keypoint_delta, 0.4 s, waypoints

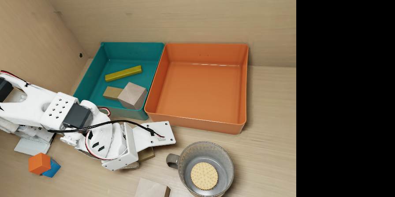R -124 375 116, 21 97 -11, 21 -15 -97, 47. Camera 402, -20 82 54, 97 24 0

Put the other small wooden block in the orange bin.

R508509501499495462481509546
